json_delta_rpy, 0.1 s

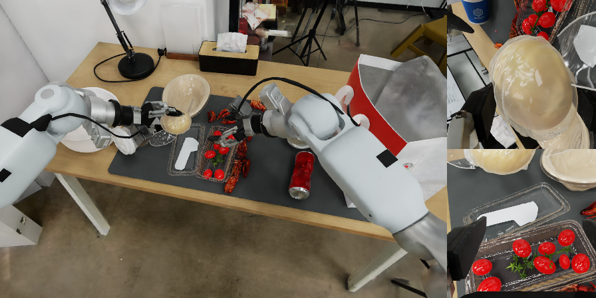R 638 96 149, 27 76 -59, 95 -32 1, 87. L 642 215 148, 52 -65 -55, -23 52 -82, 59. Camera 136 -28 753, 58 12 -80, 20 -98 0

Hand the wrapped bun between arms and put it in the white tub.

{"right": {"position": {"x": 2.7, "y": -11.7, "z": -1.4}, "rotation": {"roll": -1.3, "pitch": -0.3, "yaw": -2.8}}, "left": {"position": {"x": 1.4, "y": 14.4, "z": 1.0}, "rotation": {"roll": 0.2, "pitch": 0.6, "yaw": 1.3}, "grip": 0.59}}
